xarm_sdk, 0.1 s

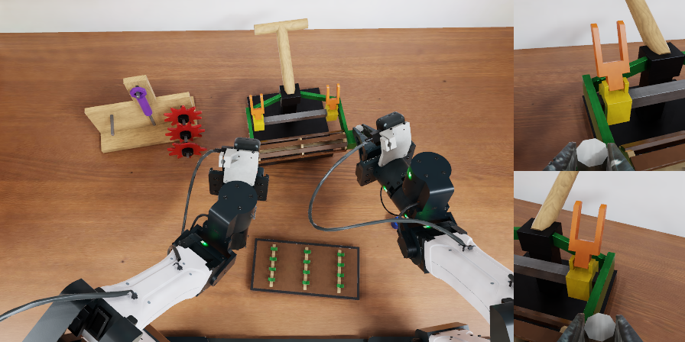R 388 -140 167, 89 39 -24, 40 -92 0, 14. L 358 76 161, 96 -11 -26, -13 -99 -3, 14. Camera 25 41 881, 37 2 -93, 0 -100 -2
right.set_servo_cartesian([387.7, -140.2, 167.5, -179.8, -76.1, 23.3])
right.set_gripper_position(129)
left.set_servo_cartesian([357.8, 76.2, 160.6, -173.4, -74.9, -13.7])
left.set_gripper_position(129)

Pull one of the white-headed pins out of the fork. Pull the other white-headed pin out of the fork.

right.set_servo_cartesian([385.6, -143.6, 207.8, -179.4, -76.8, 22.4])
right.set_gripper_position(0)
left.set_servo_cartesian([354.9, 79.5, 206.9, -178.4, -76.7, -8.7])
left.set_gripper_position(0)
